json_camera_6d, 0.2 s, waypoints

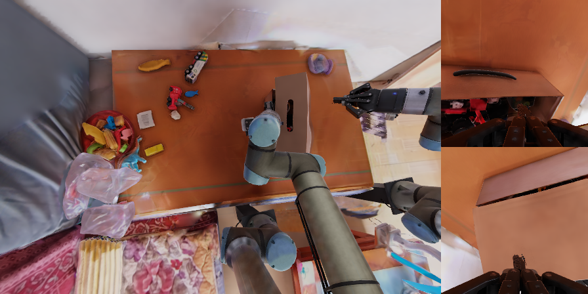R 429 -171 641, -71 -19 68, -40 90 -16, 0. L 204 -124 707, 32 -29 90, -16 -95 -25, 0. Camera 849, 10 -13 -99
{"right": {"position": [0.429, -0.171, 0.641], "rotation": [0.582, 0.385, 0.716, -0.399, 0.903, -0.160], "gripper": 0.000}, "left": {"position": [0.204, -0.124, 0.707], "rotation": [-0.934, 0.069, 0.350, -0.165, -0.954, -0.250], "gripper": 0.000}}

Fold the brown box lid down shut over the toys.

{"right": {"position": [0.433, -0.161, 0.660], "rotation": [0.581, 0.382, 0.719, -0.397, 0.904, -0.159], "gripper": 0.000}, "left": {"position": [0.195, -0.122, 0.731], "rotation": [-0.923, 0.064, 0.379, -0.166, -0.956, -0.244], "gripper": 0.000}}
